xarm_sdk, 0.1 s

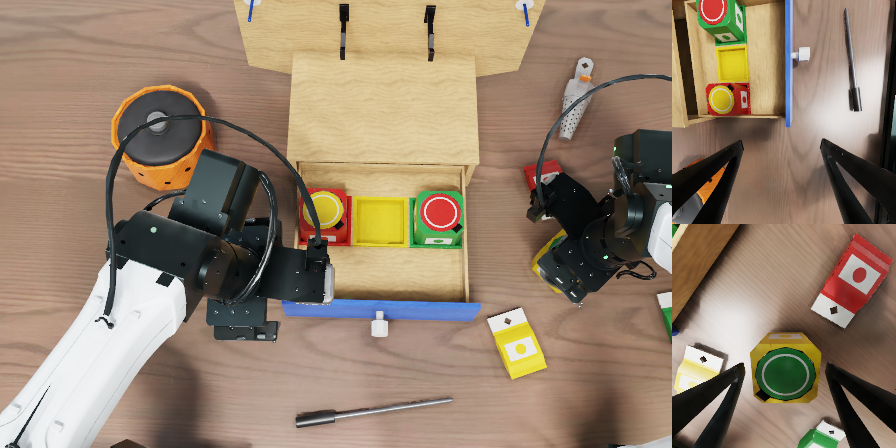R 292 -247 48, 15 14 -98, 68 -74 0, 82. L 227 121 137, 13 -31 -94, -99 2 -15, 82. Camera 11 34 915, 35 2 -94, 1 -100 -2
right.set_servo_cartesian([292.0, -247.0, 47.6, -179.9, -12.0, 42.6])
right.set_gripper_position(767)
left.set_servo_cartesian([227.0, 121.2, 137.5, -171.1, -17.8, -94.1])
left.set_gripper_position(761)

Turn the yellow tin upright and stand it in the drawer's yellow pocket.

right.set_servo_cartesian([292.1, -246.5, 47.6, -179.8, -12.1, 42.6])
right.set_gripper_position(371)
left.set_servo_cartesian([227.2, 120.9, 137.6, -171.0, -17.8, -94.2])
left.set_gripper_position(765)
